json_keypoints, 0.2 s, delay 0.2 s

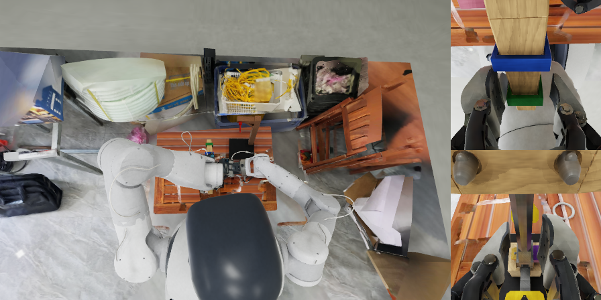R 341 78 148, -6 97 -25, 100 6 -1, 28. L 250 71 231, -1 2 -100, 6 -100 -2, 49. Camera 73 3 1325, 30 1 -95, 4 -100 0
{"right": {"points": [348.5, -37.8, 177.2, 317.4, 76.8, 147.9, 365.3, 79.6, 147.3]}, "left": {"points": [250.4, 68.6, 351.0, 251.8, 36.5, 230.3, 247.7, 105.4, 231.7]}}

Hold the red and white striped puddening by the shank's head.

{"right": {"points": [348.4, -76.5, 190.2, 320.0, 38.0, 157.4, 368.4, 39.4, 156.2]}, "left": {"points": [246.9, 69.4, 367.5, 247.5, 37.1, 246.8, 243.3, 106.9, 248.3]}}
